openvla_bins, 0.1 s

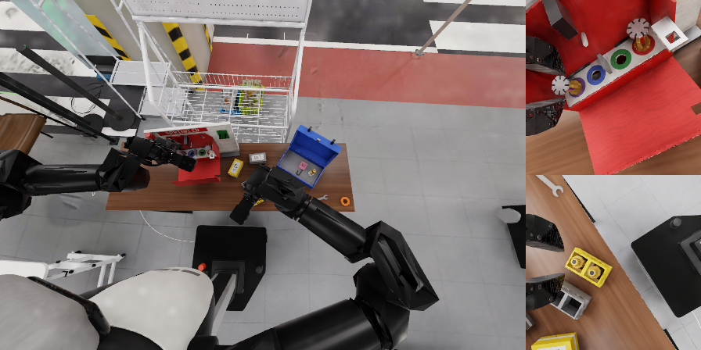R -12 82 694, 0 26 97, -84 -53 14, 30. L -366 -93 705, -15 -7 99, -41 91 1, 32. Camera 854, 0 -26 -97

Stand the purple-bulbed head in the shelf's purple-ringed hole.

128 128 128 128 128 128 81 128 130 120 128 128 128 79
